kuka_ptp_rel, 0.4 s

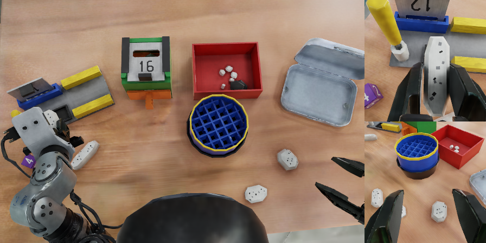R joints 45 -49 -44 -23 53 3 69, 147 -237 157, 59 70 -40, 73 -67 -9, 49. L joints -23 13 41 -40 -55 92 43, 276 272 70, 71 30 -64, 42 -91 4, 24. Camera 113 16 689, 25 -1 -97, -4 -100 0

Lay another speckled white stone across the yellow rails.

R: GRIP(50.4)
L: PTP_REL {A1 -7.85, A2 2.28, A3 -2.33, A4 11.33, A5 -4.54, A6 -0.01, A7 8.91}
L: GRIP(0.3)
